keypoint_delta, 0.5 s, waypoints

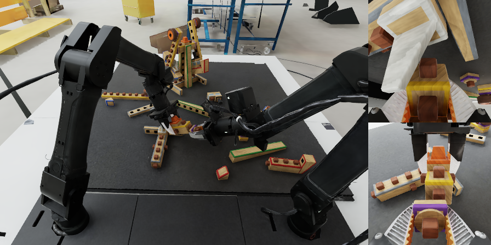R 45 443 483, -73 53 42, 51 2 86, 31. L -31 482 542, 43 86 -28, 54 0 84, 31. Camera 557, 0 64 77, 100 -1 0

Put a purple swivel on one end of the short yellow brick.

R496492508506498517497496497 L500500500493500490507500510
